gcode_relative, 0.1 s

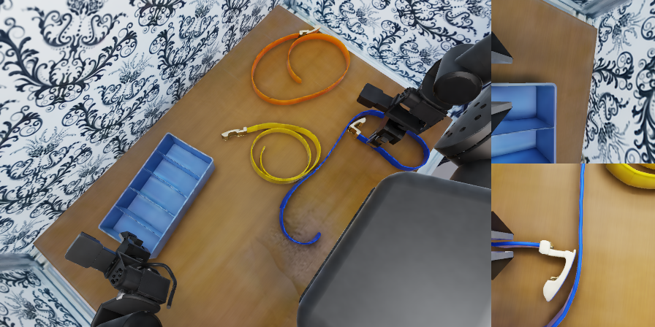R 92 -433 40, 7 9 -99, 13 -99 -8, 13. L 413 240 118, 63 10 -77, 16 -99 0, 41. Camera 176 51 840, 19 -22 -96, -76 -65 0

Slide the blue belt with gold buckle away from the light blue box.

T1 G91 G1 X-0.7 Y0.7 Z10.3 A0.0 B0.0 C0.0 S36.1
T2 G91 G1 X0.0 Y0.0 Z0.0 A0.0 B0.0 C0.0 S40.0
